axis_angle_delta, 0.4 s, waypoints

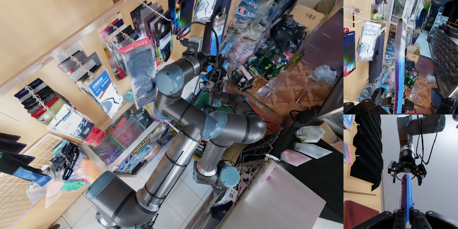R 508 -431 562, -1 37 93, -88 -45 17, 8. L 482 -362 691, 37 -80 -48, -82 -52 24, 88. Camera 139 -9 1252, 31 -16 -94, -47 -88 0

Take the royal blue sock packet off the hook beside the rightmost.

right position: -3.3 1.4 0.3; rotation: 0.45 0.18 0.87 3.1; gripper: 0.0
left position: 0.0 0.0 0.1; rotation: 0.82 -0.19 -0.53 0.6
